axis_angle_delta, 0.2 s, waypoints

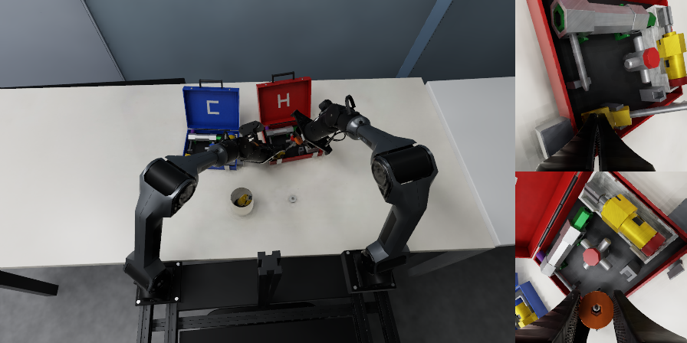R 397 -144 95, 31 32 -89, -62 -64 -45, 29. L 381 -58 29, 33 -59 -74, -13 -80 58, 0. Camera -153 26 922, 47 -3 -88, -5 -100 0

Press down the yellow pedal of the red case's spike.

right position: -0.2 0.8 -0.9; rotation: 0.03 -0.31 -0.95 0.2; gripper: 1.6
left rotation: 0.44 0.89 -0.06 0.4
